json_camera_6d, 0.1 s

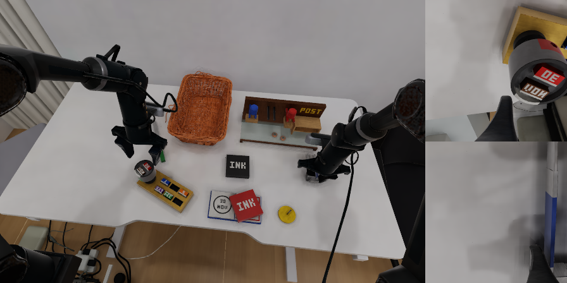R 326 115 728, -1 57 82, 99 13 -8, 32. L -192 41 626, -8 75 66, 95 25 -16, 70. Camera 681, 0 -56 -83
{"right": {"position": [0.326, 0.115, 0.728], "rotation": [0.154, -0.810, 0.566, 0.988, 0.132, -0.080], "gripper": 0.032}, "left": {"position": [-0.192, 0.041, 0.626], "rotation": [0.288, -0.617, 0.733, 0.954, 0.251, -0.164], "gripper": 0.070}}

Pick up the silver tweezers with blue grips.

{"right": {"position": [0.326, 0.113, 0.730], "rotation": [0.144, -0.821, 0.553, 0.990, 0.121, -0.079], "gripper": 0.020}, "left": {"position": [-0.192, 0.041, 0.626], "rotation": [0.288, -0.617, 0.733, 0.954, 0.251, -0.164], "gripper": 0.071}}
